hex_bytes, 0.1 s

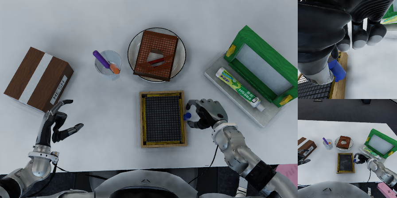R 116 892 183, -65 76 -3, 3 -1 -100, 32, tips 5 -70 137, 4 -116 136, 13 -74 87, 27 -78 83, 40 -81 75. L -195 822 170, 87 26 42, -41 -11 91, 57, tips -9 61 136, -10 133 133, 5 79 82, 19 82 79, 34 82 75. Camera 947, 0 97 25, 100 0 0

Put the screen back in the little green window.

8197FF81A80080080090B8008008008008008008008008008008008008008008008008008008008008004C1800800800800800800800800800800800800800800800
